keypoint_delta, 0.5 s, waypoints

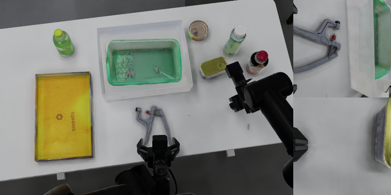R 332 1353 353, -5 99 10, 92 0 39, 4. L 39 1332 225, -3 64 77, 100 0 4, 105. Camera 1368, 0 96 27, 100 0 0

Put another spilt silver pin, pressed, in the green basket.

R471468490478493514469497511 L500503507507499499498500501
